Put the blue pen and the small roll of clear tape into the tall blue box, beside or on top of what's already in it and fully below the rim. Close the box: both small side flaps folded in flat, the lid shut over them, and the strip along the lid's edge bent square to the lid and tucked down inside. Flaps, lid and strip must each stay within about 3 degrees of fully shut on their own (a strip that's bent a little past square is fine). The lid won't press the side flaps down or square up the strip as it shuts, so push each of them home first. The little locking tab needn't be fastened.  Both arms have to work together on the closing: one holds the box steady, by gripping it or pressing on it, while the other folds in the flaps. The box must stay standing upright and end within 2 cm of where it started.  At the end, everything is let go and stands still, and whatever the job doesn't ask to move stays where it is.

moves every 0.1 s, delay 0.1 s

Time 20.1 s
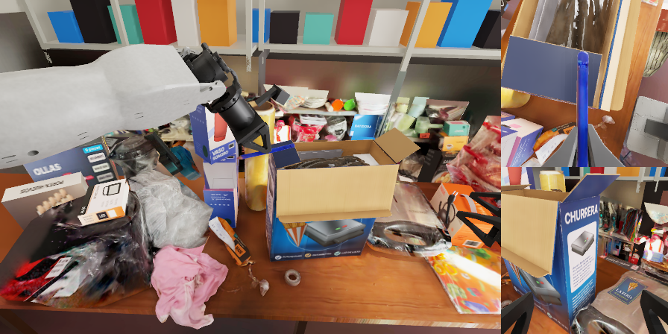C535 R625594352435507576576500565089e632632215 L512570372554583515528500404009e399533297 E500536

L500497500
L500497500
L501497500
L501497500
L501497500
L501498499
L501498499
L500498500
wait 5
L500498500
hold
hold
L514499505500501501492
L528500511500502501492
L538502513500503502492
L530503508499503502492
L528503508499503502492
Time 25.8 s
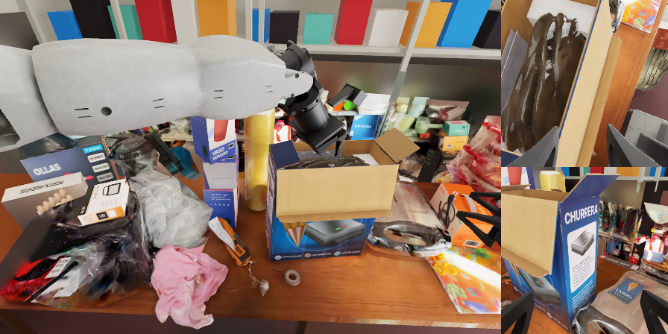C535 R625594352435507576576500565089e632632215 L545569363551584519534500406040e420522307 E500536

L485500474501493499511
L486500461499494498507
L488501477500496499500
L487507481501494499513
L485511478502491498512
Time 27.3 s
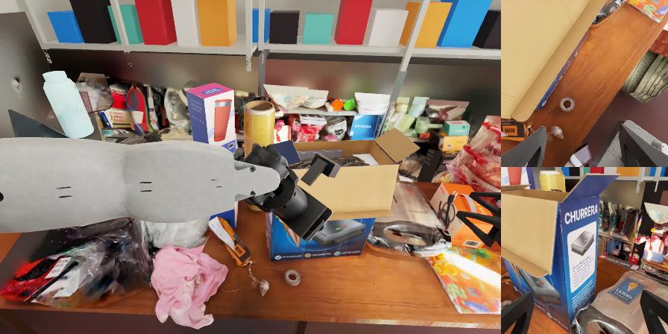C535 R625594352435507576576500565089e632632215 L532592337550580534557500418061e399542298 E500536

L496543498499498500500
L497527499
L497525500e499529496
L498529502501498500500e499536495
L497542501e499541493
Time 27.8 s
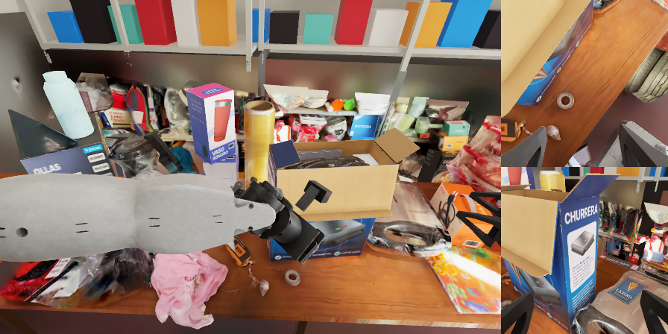C535 R625594352435507576576500565089e632632215 L531605337549579536559500419061e399553297 E500536

L495541495498498501500
L496534495
L497529501501498500500
L497535502e501533491
L497530498e501531491
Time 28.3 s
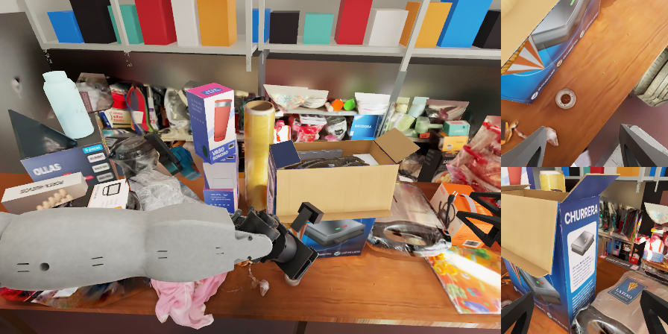C535 R625594352435507576576500565089e632632215 L530621337548579538561501421061e399566295 E500536

L497534496498498500500e501532490
L498537497
L497541498500498500500
L498527499e502523491
L500526500500499500500e504526491
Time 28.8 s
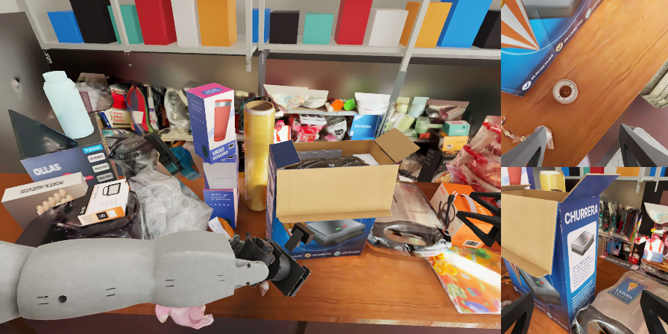C535 R625594352435507576576500565089e632632215 L528637338547579539564500423061e399579291 E500536

L502531504500498500500
L501543502499498501500
L501528501e506521492
L504521508e509521494
L507523515
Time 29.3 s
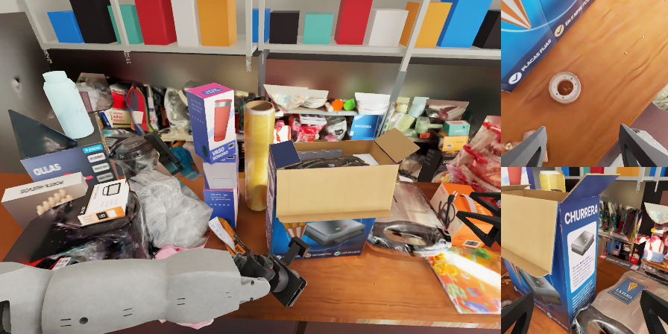C535 R625594352435507576576500565089e632632215 L529650340546579541566500425061e402589288 E500536

L505528515499499501500
L507518516
L508512514
L507509513e511510501
L505507510e509510499
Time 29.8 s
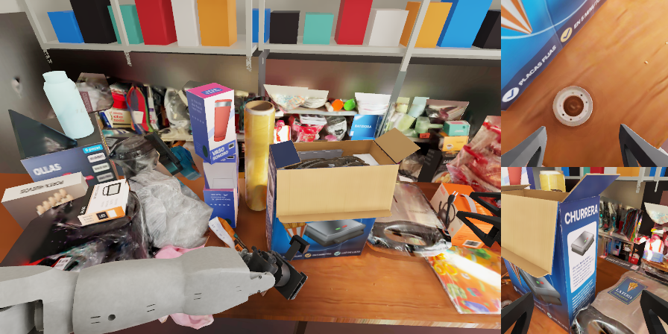C535 R625594352435507576576500565089e632632215 L531659348546579541567500426061e407594289 E500536

L504509506
L503509503
L503506504
L503505505
L502505505
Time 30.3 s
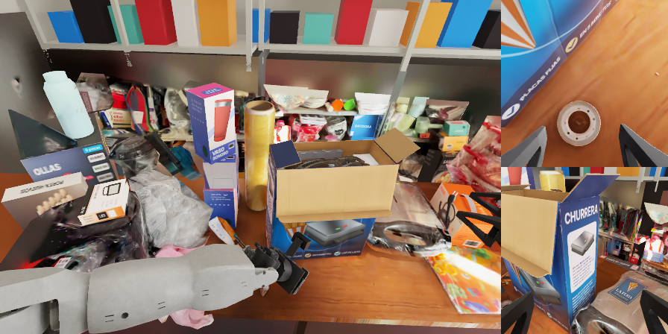C535 R625594352435507576576500565089e632632215 L533662352546579541567499426061e411597290 E500536

L502505505
L502503502
hold
hold
hold
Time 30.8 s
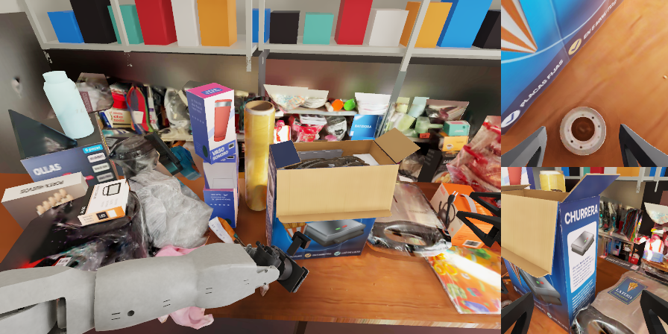C535 R625594352435507576576500565089e632632215 L534663354545579541567499426061e412597290 E500536

L501512500
L501523500
L500526499
L500523497e505516491
L500511499500499500460e503512492
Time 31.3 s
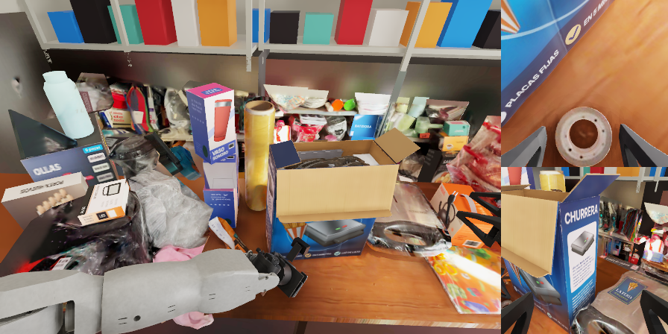C535 R625594352435507576576500565089e632632215 L534670355545579541567500425061e414599290 E500536

L501505498500499500460
L500503496499500500460
L500501496499501500460
L500501497499501500460
L499501498499500500460
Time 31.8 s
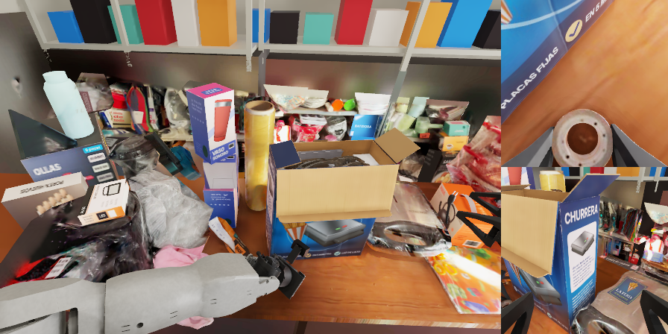C535 R625594352435507576576500565089e632632215 L534672355546578542568501426045e414602288 E500536

L498488492
L496474488
L494462476
L488456473
L488452469
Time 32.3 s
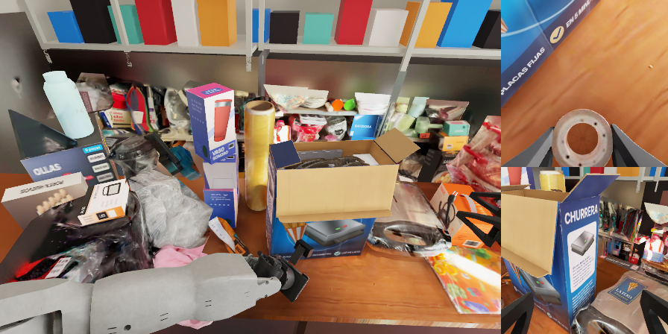C535 R625594352435507576576500565089e632632215 L534662347546579541567500426045e410600287 E500536

L490450469500501501490
L495443481500503501490
L498438491500504500490
L500434502501504500490
L501435503501504501490e495455520
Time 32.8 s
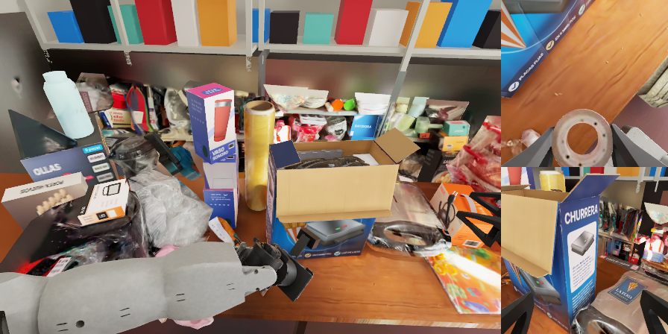C535 R625594352435507576576500565089e632632215 L532636337547580538564499423045e403592287 E500536

L501436502501504501490e496450522
L501430502500505501490e497446521
L501421503501505501490e498444520
L502417505502505501490e499442518
L502419504502505501490e501442516
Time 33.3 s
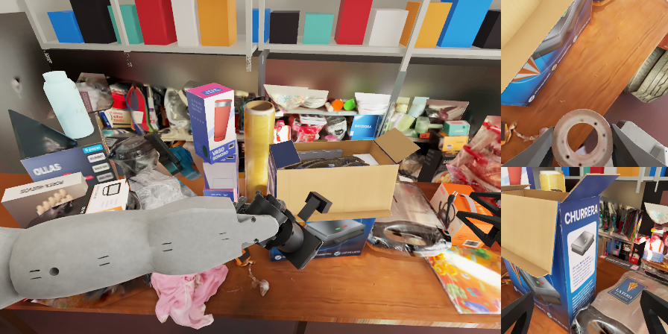C535 R625594352435507576576500565089e632632215 L533610337549580534558498419045e402573295 E500536

L503420503501505501490e502441514
L504421509501506501490e503430512
L505421514501507501490e504416509
L505432522501508501490e506409505
L506438526500510501490e509403502
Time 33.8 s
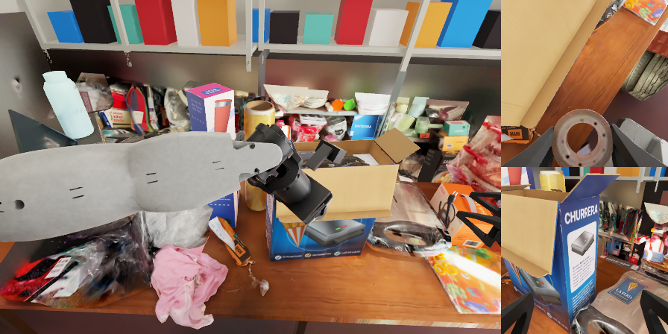C535 R625594352435507576576500565089e632632215 L534584339551581531553499415045e402551299 E500536

L507446538500512501490e514411502
L507452547502512502490e518422503
L504460544502510502490e517435502
L503468543502509502490e517451503
L502477538502507502490e516466504
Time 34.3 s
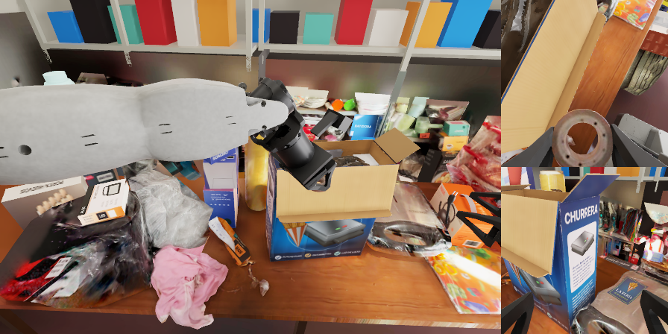C535 R625594352435507576576500565089e632632215 L537573349554581522541497409045e406532301 E500536

L502486531503504501490
L503495519501503500490
L502503511499503501490
L501502510
L501499509501501500490
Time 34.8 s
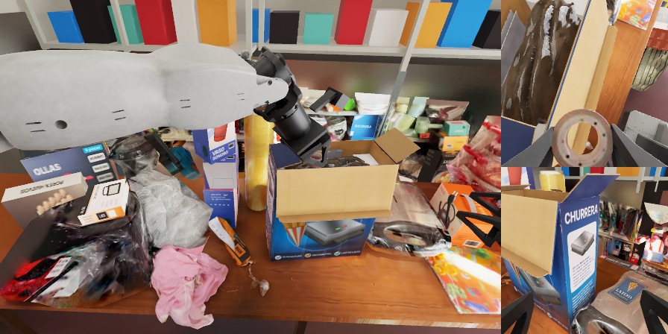C535 R625594352435507576576500565089e632632215 L538569361554582519534500406045e411524303 E500536

L502499508500502500490
L501500509
L501500509500501500490
L501499505
L500499503
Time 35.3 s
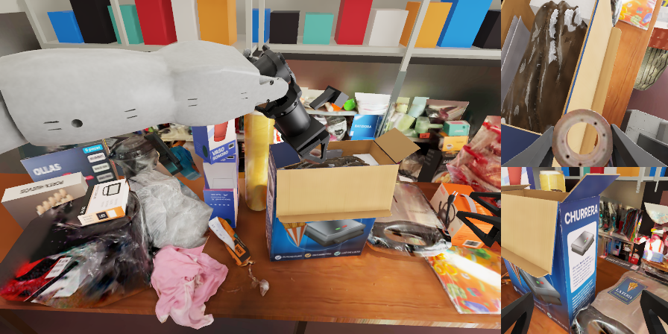C535 R625594352435507576576500565089e632632215 L538569364555582518532499405045e414524304 E500536

hold
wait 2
L508500513500504501490
L515501526500508502490
L521502534501508503490
L517497519501505501490e525503512
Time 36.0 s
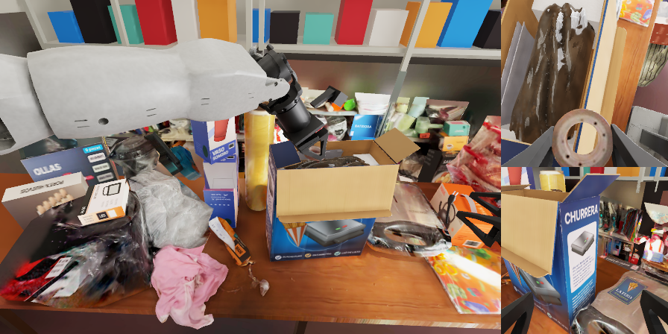C535 R625594352435507576576500565089e632632215 L541571371554583513525499403045e419523307 E500536

L517497519501506501490e525508512
L518502523499508501490
L514512536500506504490
L519512523499506502490
L521509515500505501490e528522512
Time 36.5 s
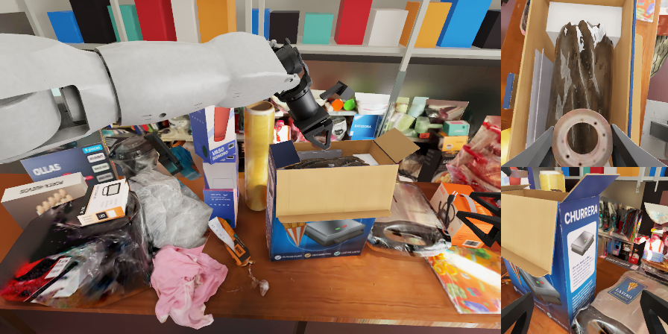C535 R625594352435507576576500565089e632632215 L548573384552585507513500401045e434524313 E500536

L514516509e516532510
L508529506
L501542504
L503537501
L503528501e501530503
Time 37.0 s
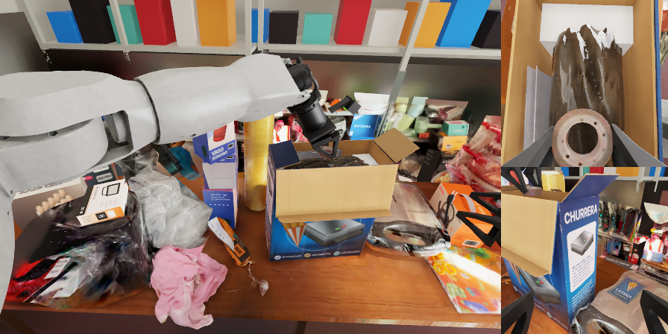C535 R625594352435507576576500565089e632632215 L554583387552585505510499400045e442535316 E500536

L503525500e500531502
L502518498498500499514
L497514498498500500512
L498501500500500500511
L499495501
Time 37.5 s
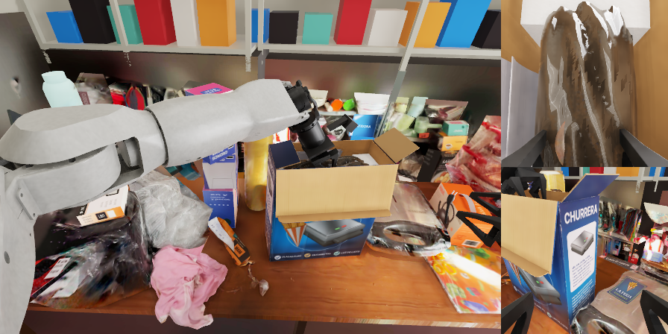C535 R625594352435507576576500565089e632632215 L555593387552585504509499400054e443544317 E500536

L500494501
L500496501
L500497501
L497482501
L496467500
L496456501
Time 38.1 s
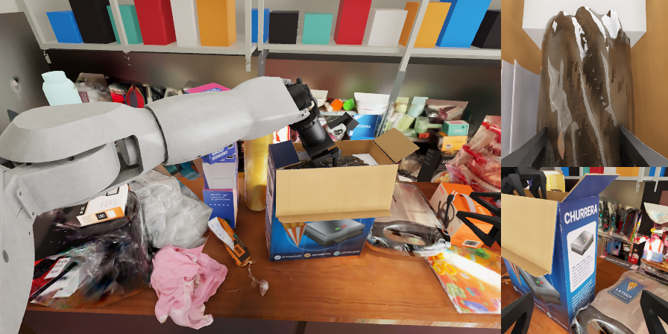C535 R625594352435507576576500565089e632632215 L555590386552585504509499400055e442543317 E500536

L491458502
L486467500
L475476497500497498492e474497493
L467481495500495495492e462504490
L473492497500496496495
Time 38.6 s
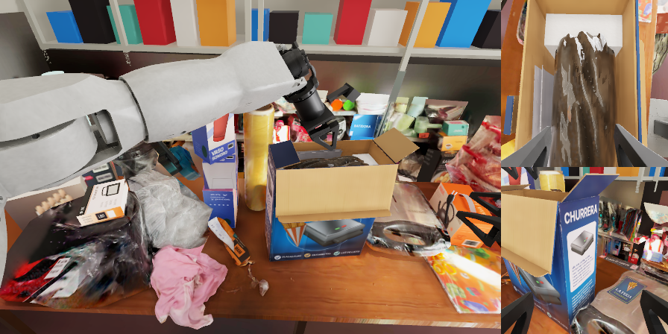C535 R625594352435507576576500565089e633632215 L551572385554584506509501400050e437535315 E500536

R495498510496500497469 L469501498499496497486
R490496520492500494469 L467500495500496496486
R487492525491500492482 L465499488500497495493
R495487517496501494500 L472499494500497497500
R496489517496501494469 L468499498500496497488
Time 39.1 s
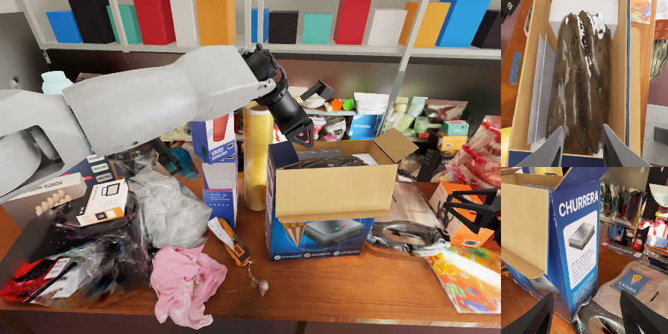C535 R620595359436519575576502565055e637628221 L536572382559580510514501401032e420539309 E500536

R492495521493501493468 L466498494500496495488e466499482
R487496525491500492481 L465498488499497494493e462500478
R495489517496500495500 L470499495500496497500
R497484519496501494478 L469496499501495496489
R491490525493501493477 L468498494501496495489
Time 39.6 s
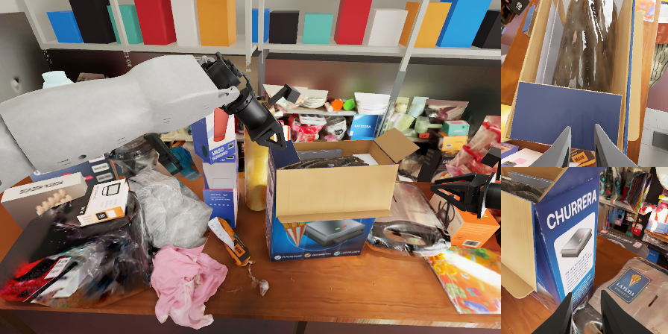C535 R616593368439533572576501565017e642621232 L520572381563577514521501402017e405541302 E500536

R486492527492500493490e516471532 L467503490500497495495
R489480528495501494500e514469534 L472510494499496495494
R491476529495501494500 L477512498500496494493
R489475531496501494500 L483512497500498495500e483506486
R492482521498500496500e504478527 L487522497501500492500e484513485
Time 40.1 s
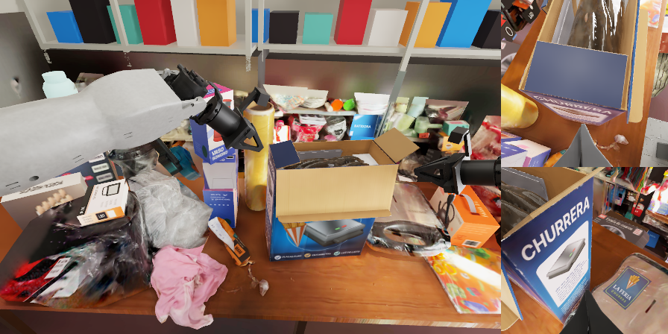C535 R609590380443548567577502564000e647611245 L508575378568571519526501403000e394546293 E500536

R496488511e506483512 L490530499502500489500
R503493503 L492523499501500491500
R505497501 L493532500499500493500
R502498500 L499532503501500491500
Re509489497 L502535504502500490500
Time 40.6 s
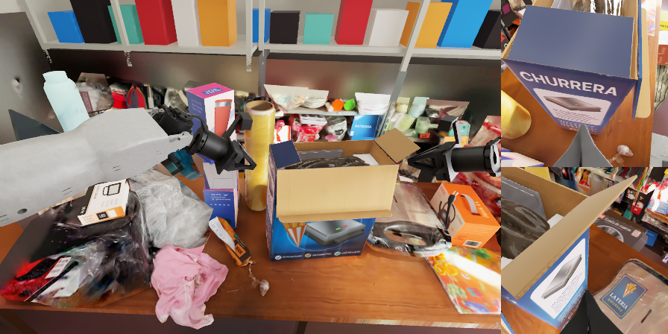C535 R607587384444550566577500564000e648606251 L505587378578559520524501403000e389555288 E500536

Re511487496 L500529500500500494500e500525495
R503499500 L503530501499500494500e503526497
R504495501 L507526503501500492500
R501495501 L506522502501500494500
R500497500e509488497 L510517501500500497500
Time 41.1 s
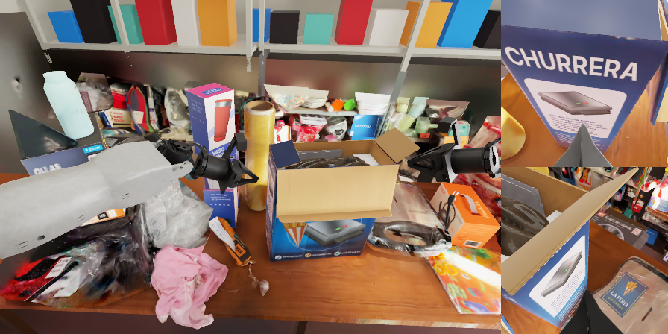C535 R607588384445551566577501564000e651604250 L507600380586547521523501403000e390565287 E500536

R500497500e511486496 L513511502500500498500
R503497499 L513506503
R504494501 L512503501500500498500
R501496501 L510502502
R500497500e508488497 L508503502
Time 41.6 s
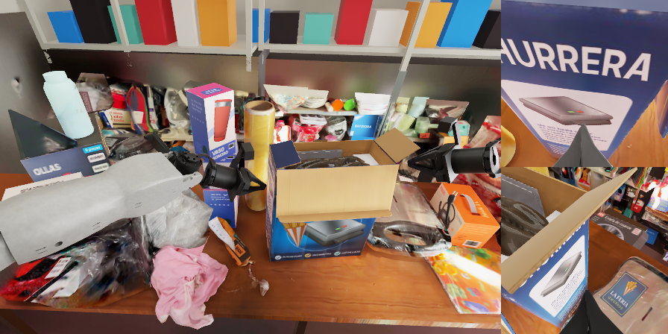C535 R607588384444551566577501564000e654601249 L513605380587544520523500403000e393569289 E500536

R500498500e510485497 L508502501
R503496499 L508501501500500499500
R504493501 L507502502
R501495501 L507502502
R500497500e506490498 L504501501
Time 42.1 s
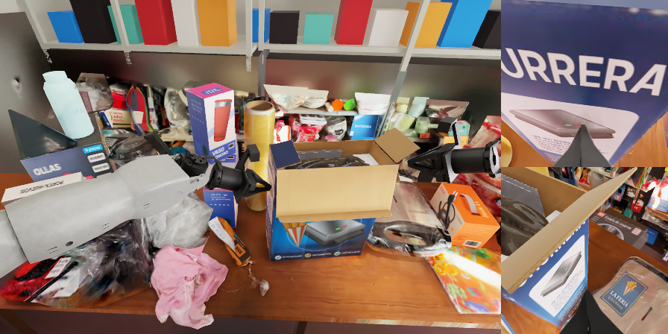C535 R607588384445551566577501564000e656597248 L516606381588544520522500403000e395571290 E500536

R500497500e506490498 L504500500e502505500
R503496500 L503499500
R503494501 L503501499
R501496500 L503500499
R501498500 L503500500
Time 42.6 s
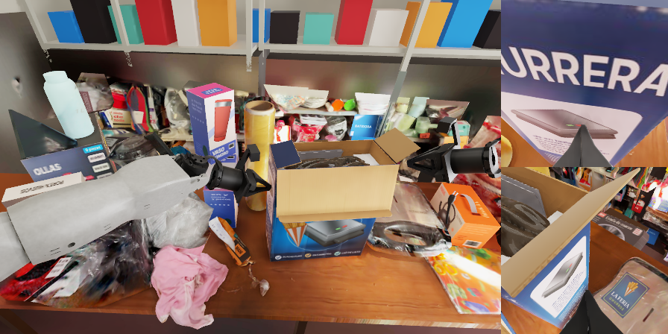C535 R607588384444551566577501564000e657596248 L516606381588543520523500403000e395572290 E500536

R501498500 L503499500
R501497500 L503499500
R501497500 L503499500
R502497500 L503500500
R501498500 L503500500
L503500500
L503500500
L503499500
R499496500 L503499500
R498493500 L503500499
R497492500 L503499499
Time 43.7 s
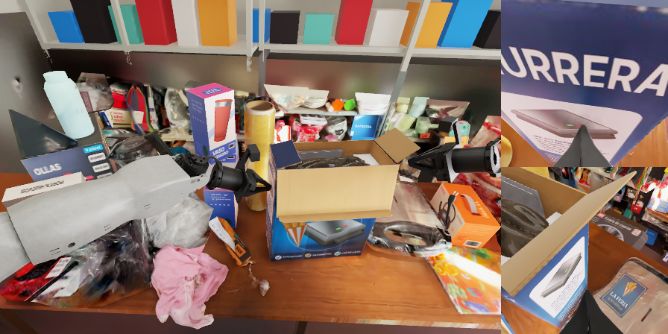C535 R608588384444551566577501564000e658595248 L516606381588543520523500403000e395572290 E500536

R497490500e506486502 L503499500
R496490500499500500500e508483501 L502500501
R499489499 L502500500
R500486501 L503499500
R497489500 L503499500
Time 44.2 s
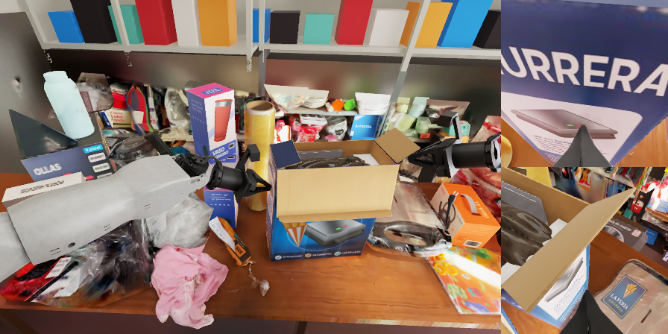C535 R607584384445551566577501564000e660591248 L516606381588543520523500403000e395572290 E500536

R496491500e506486501 L503500500
R496491499e507483501 L503500500
R499488499500500499500 L503499500
R501484501 L503499500
R497488500 L503499499
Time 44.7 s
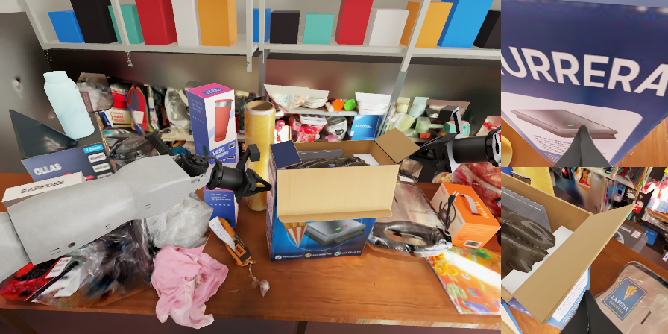C535 R606581384445551566577501563000e661587249 L516606381588543520523500403000e395572290 E500536

R496492499499500500500e505485501 L503499500
R497495499e507483500 L502500500
R499491499 L502500500
R499484501 L502499500
R494489500 L502499500
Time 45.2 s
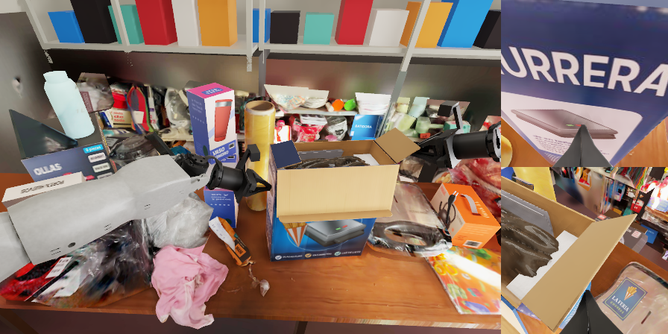C535 R604578384446552566578501563000e663583249 L516606381588543520523500403000e395572290 E500536

R492493499499499499500e503487503 L502499500
R493494500e504485503
R494490500 L502499501
R498483501
R495490499
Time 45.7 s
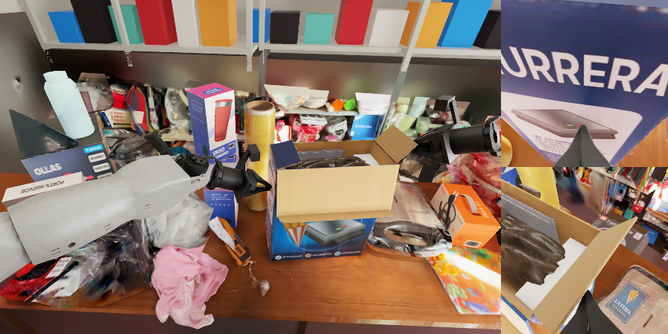C535 R602575384446553565577501564000e664579251 L516606381588543520523500403000e395572290 E500536

R493493499e503487502 L502499500
R493494499498500500500e504485502 L502499500
R496490499 L502499500
R497486501 L502500500
R494493499 L502499500
